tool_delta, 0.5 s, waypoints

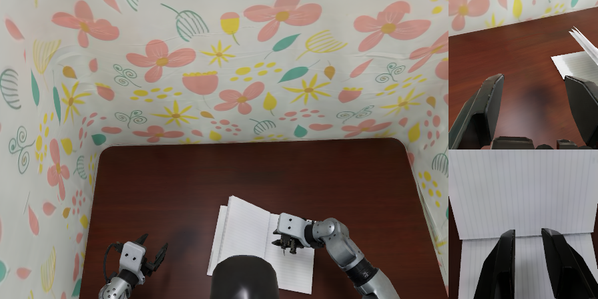R 124 1022 304, -70 70 13, 23 4 97, 21. L -186 971 279, 43 33 84, 90 -3 -44, 53. Camera 1135, -1 87 49, 100 1 0

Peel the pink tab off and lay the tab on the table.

R458529456498486496512 L490559536495490504483
